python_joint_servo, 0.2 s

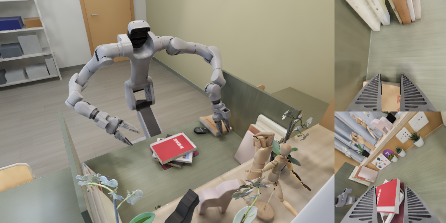R joints -113 -32 40 -128 91 -57 9, 261 -232 192, 68 61 -40, 14 -65 -75, 73. L joints 31 78 61 -113 -117 44 59, 331 400 32, 31 22 -92, 2 -97 -22, 51. Base. Camera 1090 -469 948, -73 39 -56, 47 88 0
right.servo_j([-1.978, -0.553, 0.700, -2.230, 1.590, -0.996, 0.163])
right.gripper.move(0.073)
left.servo_j([0.537, 1.355, 1.062, -1.968, -2.042, 0.775, 1.029])
left.gripper.move(0.051)
base.move(0.000, 0.000, 0.000)

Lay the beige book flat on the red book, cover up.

right.gripper.move(0.075)
left.servo_j([0.574, 1.419, 1.061, -2.052, -2.050, 0.724, 1.030])
left.gripper.move(0.050)
base.move(0.000, 0.000, 0.001)
